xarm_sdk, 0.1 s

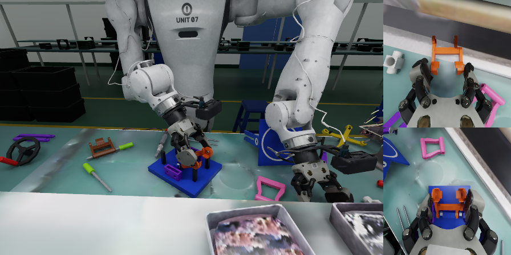R 447 43 83, 41 55 -73, 81 -59 1, 79. L 574 325 24, 75 17 -64, 23 -97 0, 80. Camera 844 18 394, -87 0 -49, 0 100 0
right.set_servo_cartesian([446.5, 42.7, 83.4, 179.4, -43.4, 54.5])
right.set_gripper_position(557)
left.set_servo_cartesian([573.7, 325.4, 24.4, 179.7, -50.4, 13.4])
left.set_gripper_position(564)

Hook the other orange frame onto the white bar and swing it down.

right.set_servo_cartesian([446.5, 42.7, 83.4, 179.3, -43.5, 54.5])
right.set_gripper_position(274)
left.set_servo_cartesian([571.5, 325.2, 22.5, 179.8, -50.2, 13.3])
left.set_gripper_position(276)
